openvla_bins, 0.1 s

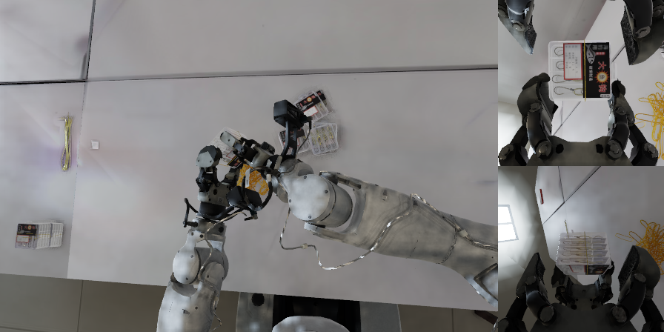R -19 -50 725, -57 -47 67, 64 25 72, 107. L -54 -25 749, 20 -97 15, 66 25 71, 75. Camera 916, -18 -13 -98

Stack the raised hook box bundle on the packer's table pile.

131 131 124 128 128 128 230 116 137 129 123 136 122 74
